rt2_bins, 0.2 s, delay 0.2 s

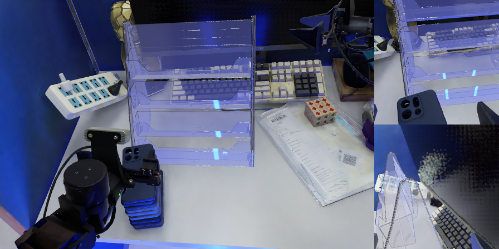R 565 -129 302, 39 91 -10, 87 -40 -27, 88. L 288 222 225, 95 -10 -28, -11 -99 -2, 88. Camera -121 2 766, 65 15 -74, 9 -99 -12

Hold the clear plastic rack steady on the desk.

0 133 133 128 134 128 147 0 129 126 128 129 128 126 0
